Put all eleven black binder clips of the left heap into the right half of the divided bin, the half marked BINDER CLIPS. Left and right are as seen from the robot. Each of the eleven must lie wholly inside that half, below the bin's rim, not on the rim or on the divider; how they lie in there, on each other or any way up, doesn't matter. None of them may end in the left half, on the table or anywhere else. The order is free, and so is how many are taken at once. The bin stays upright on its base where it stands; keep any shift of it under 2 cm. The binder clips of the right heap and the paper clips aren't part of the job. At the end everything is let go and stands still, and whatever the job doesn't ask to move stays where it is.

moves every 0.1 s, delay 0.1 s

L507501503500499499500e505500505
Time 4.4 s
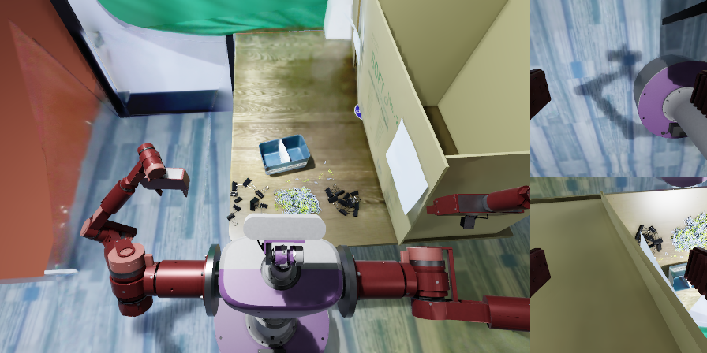C560 R627708343495595532400495498093e692686277 L411779391502600502600498495092e357763348

L528503511499496498500e517500518
L553505519497493498500e534498534
L575504525497492498500e549495545
L588502524498491499500e560490549
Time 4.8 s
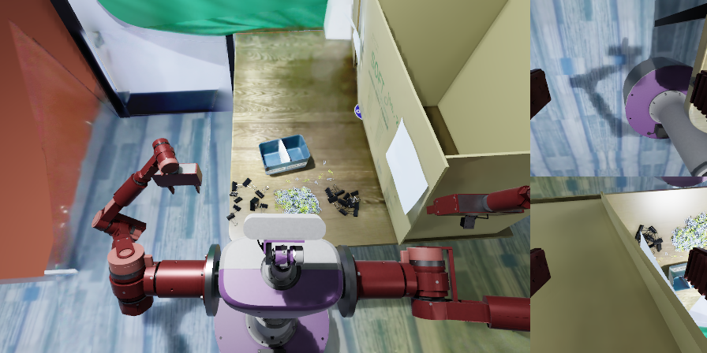C560 R627708343495595532400495498093e692686277 L427781396505600499600495504092e367762356

L593500520498490501500e566484547
L591497514500490503500e567478542
L581496508502491504500e561477533
L562497504502493503500e549480522
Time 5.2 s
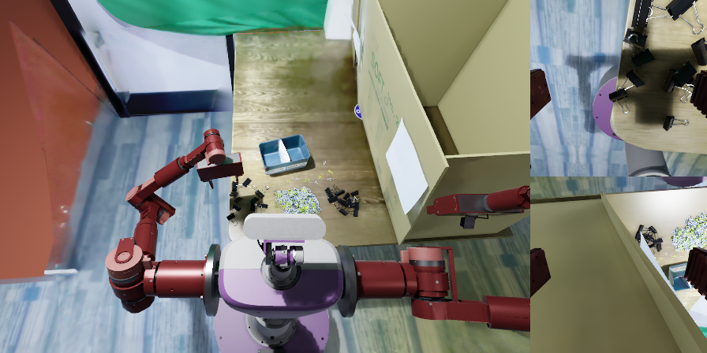C560 R627708343495595532400495498093e692686277 L464781403502600498598498520092e392756374

L537497502502496502500e530487512
L514498501e512494505
L503500500
hold
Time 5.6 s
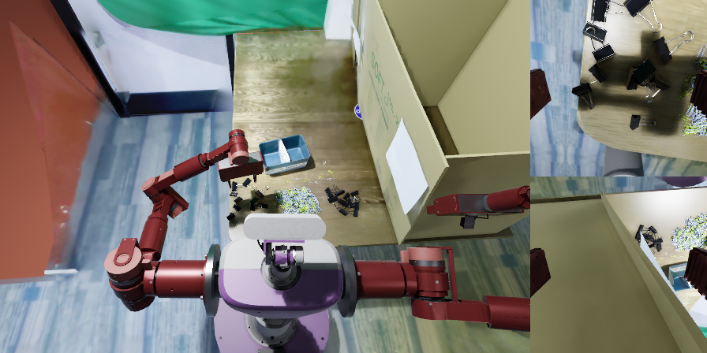C560 R627708343495595532400495498093e692686277 L477780404500600500597500525092e404751379

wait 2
L501500500500501500500e500499500
L503502498500505500500e500500500
L505504495501510500500e500500500
L507507493501514500500e501501500
L509508491501518500500e502501500
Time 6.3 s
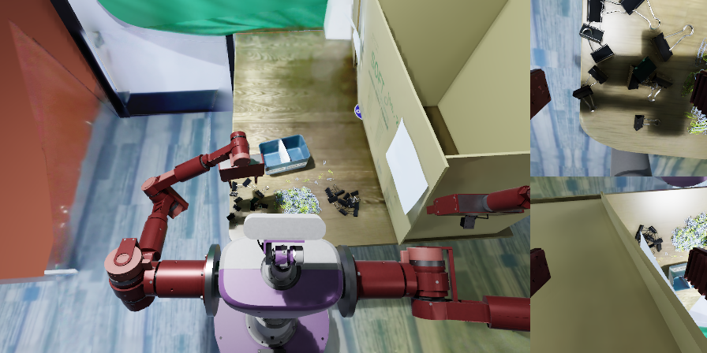C560 R627708343495595532400495498093e692686277 L479782403500600500599500515092e404751379

L510510488501522501500e502501500
L511512485500525501500e502501500
L512513484500528500500e502502499
L513514482501529500500e502502499
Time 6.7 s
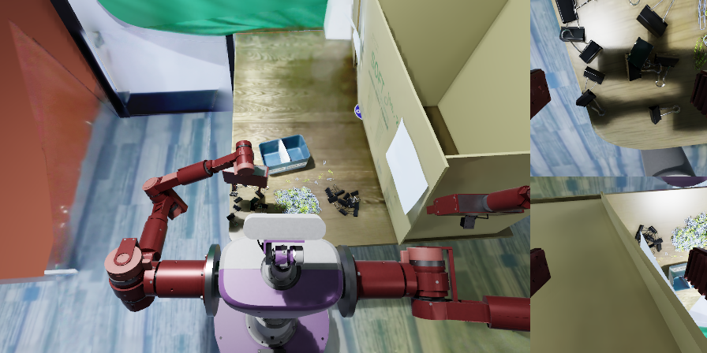C560 R627708343495595532400495498093e692686277 L483786398499600501598501481092e405752379

L513515480501530501500e503502499
L512515479500532501500e503501499
L511516478499531501500e502502499
L510516478499530501500e502502499
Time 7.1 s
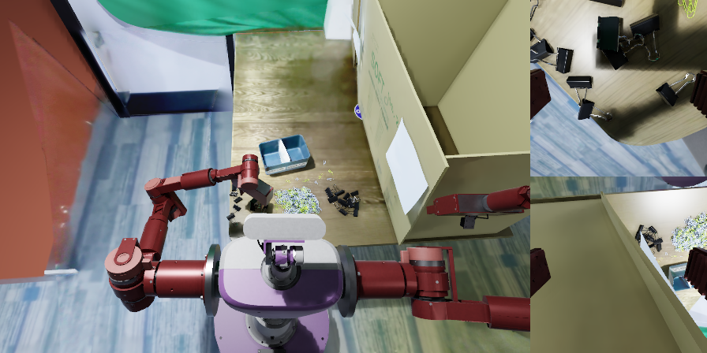C560 R627708343495595532400495498093e692686277 L488792390499600502579502438092e406752379

L510515477499530500500e502502499
L509514478499529500500e502502499
L507513479499526500500e502502499
L505512481499523500500e501502499
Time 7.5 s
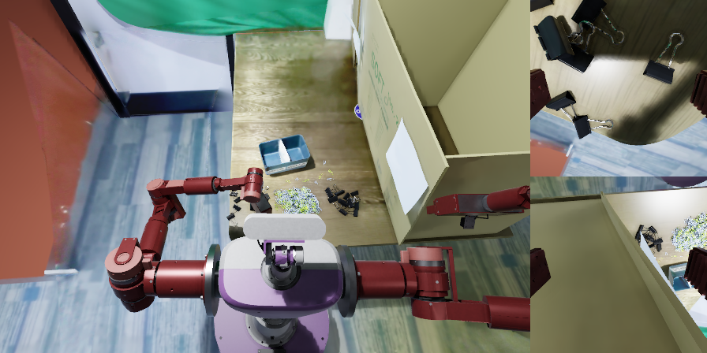C560 R627708343495595532400495498093e692686277 L492799380499600501545501411092e407753378

L504510483499520500500e501501499
L503508486500516500500e502501500
L503506489500512500500e501501500
L502504493499507500500e501500500
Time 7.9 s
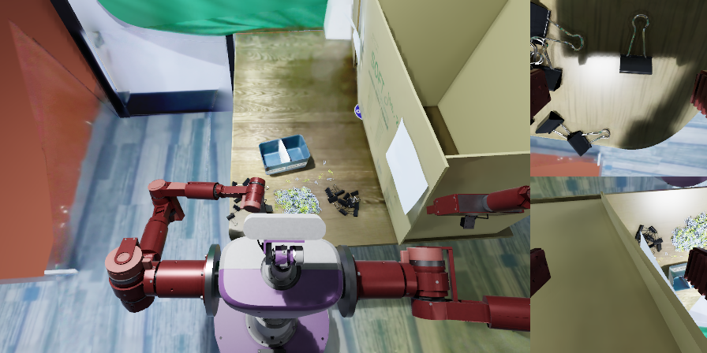C560 R627708343495595532400495498093e692686277 L494802374500600500519501402092e408754378

L500501498e500500500
L500500499
hold
hold
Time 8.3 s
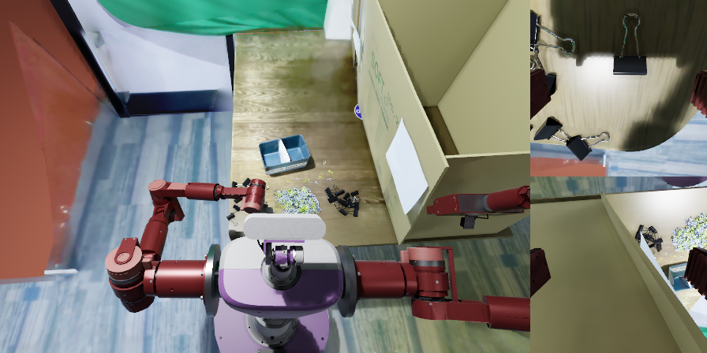C560 R627708343495595532400495498093e692686277 L494803373500600500515500401092e408754378

hold
L500506498500500500460
L501511496500500500460
L501513495500500500477
L501513495500501500492
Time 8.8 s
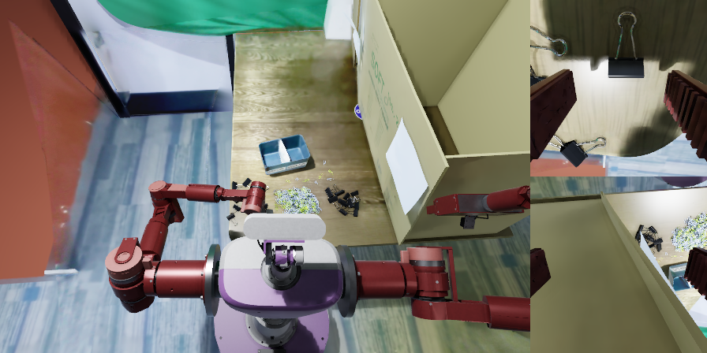C560 R627708343495595532400495498093e692686277 L494806371500600500515500401055e408755377

L501513496
L501513498
L500511499e500511494
L500508499e501510494
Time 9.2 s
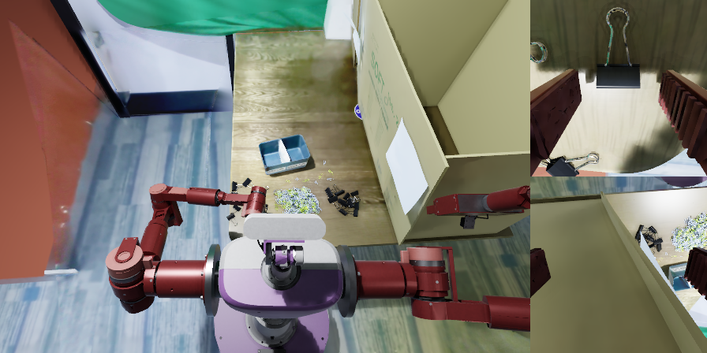C560 R627708343495595532400495498093e692686277 L495811370500600500514500401050e407758376

L500507499
L500506500
L500505500
L500504500
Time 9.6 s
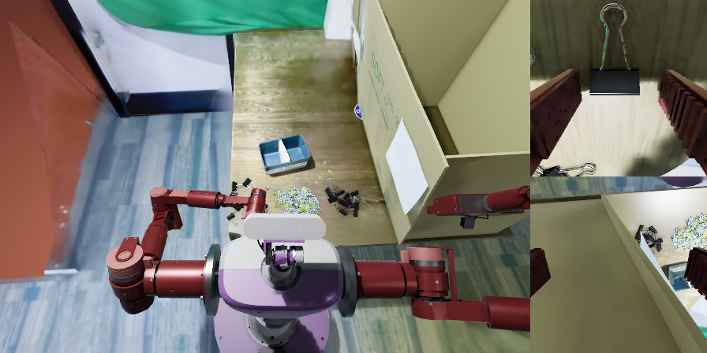C560 R627708343495595532400495498093e692686277 L495814370500600500513500401050e407760374

L500503500500500500467
L500501500500500500467
L500500500500500500487
L500500500500500500487
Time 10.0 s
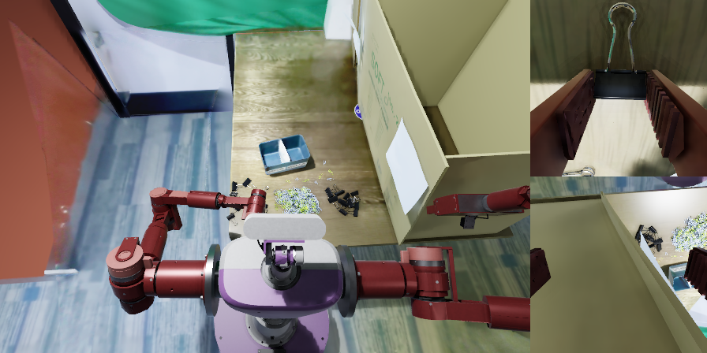C560 R627708343495595532400495498093e692686277 L495814370500600500513500401031e407761374

L501500500500500500487
L500496500
L500492500
L502485504e506499501
L504480506e509497503
L509478516501492499490
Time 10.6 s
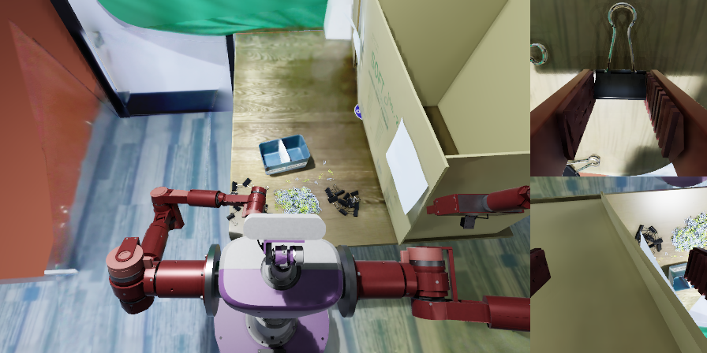C560 R627708343495595532400495498093e692686277 L495810371500600500514500401031e408760375

L514478526502483497490
L518475534502481497490
L520473539502482497490
L521472540502481497490
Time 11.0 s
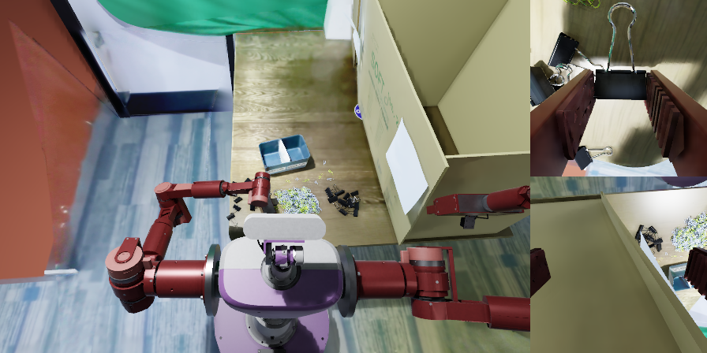C560 R627708343495595532400495498093e692686277 L501800382503600503536501407031e414756377

L521472540502481496490
L521471541502482496490
L521472540502481497490
L521472540502481497490
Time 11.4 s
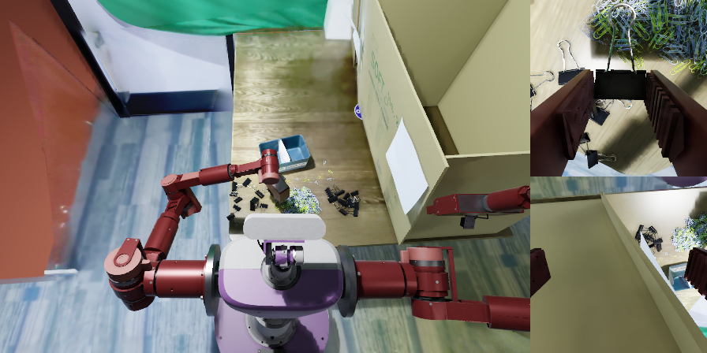C560 R627708343495595532400495498093e692686277 L510789400507600506561501421031e422748381

L521471540502482497490
L521471540502481497490
L522471540502481497490e521464508
L521471540502482497490e521460506
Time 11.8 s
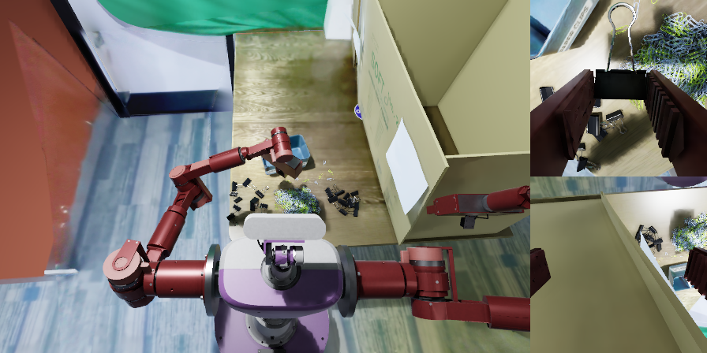C560 R627708343495595532400495498093e692686277 L518777417509599511581500441031e432737384

L521471541502482497490
L521471540502481497490
L521471539502481496490
L521471539503481496490e533457492
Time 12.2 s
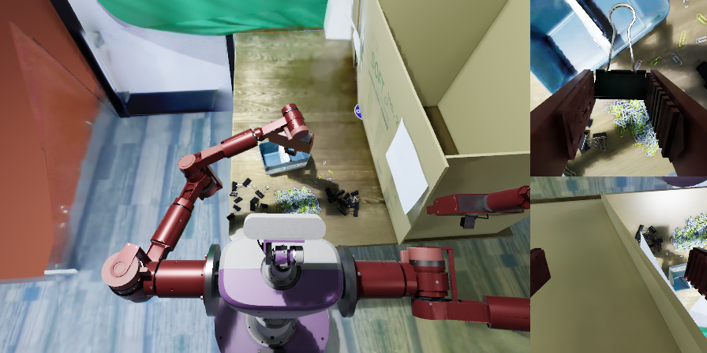C560 R627708343495595532400495498093e692686277 L527765434509598516594497466031e443721384

L521471540502481497490e537441487
L512481523501490499490
L504491507502497500490
hold
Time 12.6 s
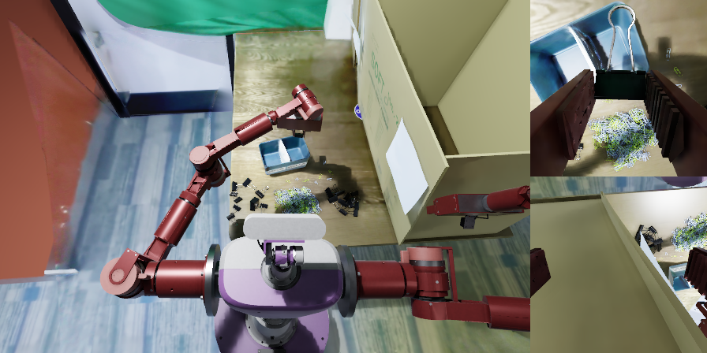C560 R627708343495595532400495498093e692686277 L533757446509597520599494486031e454705381

hold
hold
hold
L502506501e500502500
L505525504500499499490e502507500
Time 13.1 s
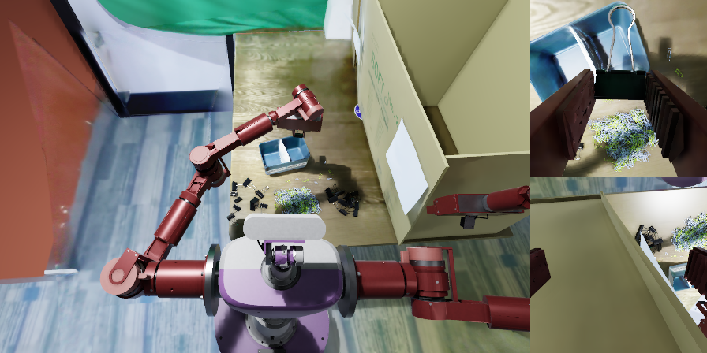C560 R627708343495595532400495498093e692686277 L533757447509597521599494486031e454706381

L508547506500497499490e503513499
L508565508500496499490e505518498
L507574508500496498490e506522497
L503576508501495498490e505523497
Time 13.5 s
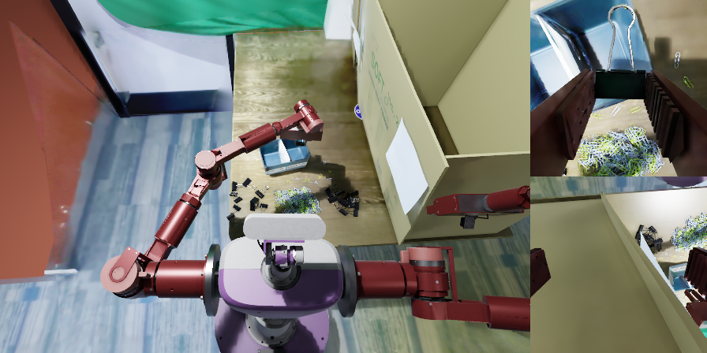C560 R627708343495595532400495498093e692686277 L537778449510597522599492489031e456711380

L499570507501495499490e506522496
L497556505501497499490e506518496
L498535503e503511498
L499514500e503504498
